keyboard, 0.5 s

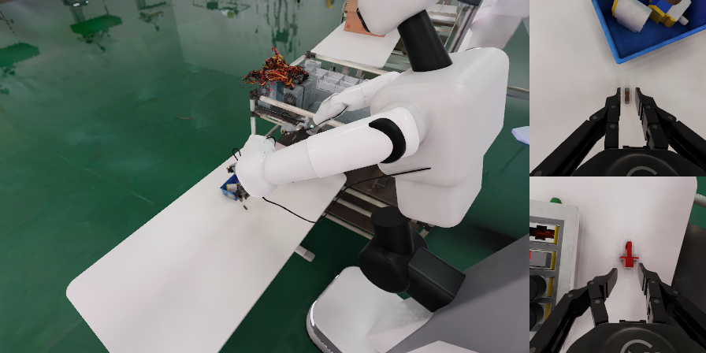R 120 930 1105, -42 85 30, 34 -16 93, 29. L -97 934 775, -19 94 27, 82 0 58, 19. Camera 997, 0 71 70, 100 0 0

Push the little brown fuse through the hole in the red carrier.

R> d2 f8 w11 i1 x1 L> d1 f7 w1 j1 x1
